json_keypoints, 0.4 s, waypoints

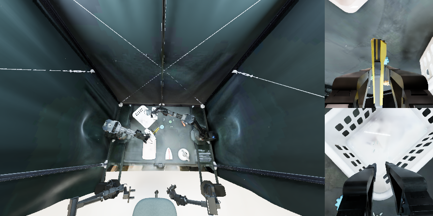R 197 125 144, -5 51 -86, 99 16 4, 13. L 18 73 107, 41 -40 -82, 70 71 0, 20. Camera -241 1 1259, 45 -1 -89, 1 -100 2
{"right": {"points": [202.9, 63.9, 246.9, 180.7, 122.6, 143.3, 213.2, 128.0, 144.6]}, "left": {"points": [-30.9, 121.5, 205.5, 32.0, 87.4, 107.1, 3.9, 58.9, 107.2]}}

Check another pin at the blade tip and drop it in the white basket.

{"right": {"points": [256.9, -14.2, 260.4, 216.7, 20.8, 151.6, 242.1, 41.1, 153.7]}, "left": {"points": [-30.8, 121.5, 205.5, 25.0, 80.3, 107.1, 11.0, 66.1, 107.1]}}
